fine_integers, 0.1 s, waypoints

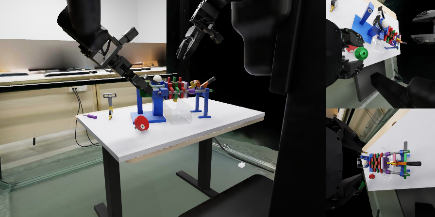R 369 56 266, 19 47 -86, -93 37 0, 82. L 268 291 166, -12 -71 -70, -99 17 0, 49. Camera -407 690 313, 79 -55 -26, -57 -82 0
36866,5569,26572,-15059,22081,4063,8240,26840,29130,16606,15763,-18736,6628,4892

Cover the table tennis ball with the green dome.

36827,5588,26642,-15071,22137,4040,8220,28587,27301,18766,16206,-18484,6800,644
